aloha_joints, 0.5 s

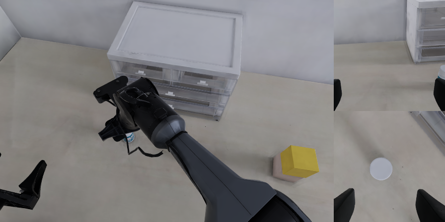R joints 42 126 -113 0 60 1, 346 108 133, 23 27 -94, 75 -67 0, 66. L joints -3 -1 1 2 17 2, 181 299 192, 97 2 -22, 0 -100 -7, 98. Camera 104 -43 634, 51 11 -85, 21 -98 0
[-0.056, -0.011, 0.022, 0.041, 0.302, 0.043, 1.00, 0.740, 2.207, -1.980, 0.004, 1.046, 0.018, 0.67]

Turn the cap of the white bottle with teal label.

[-0.056, -0.011, 0.022, 0.041, 0.302, 0.043, 1.00, 0.762, 2.331, -2.180, -0.003, 1.135, 0.005, 0.67]
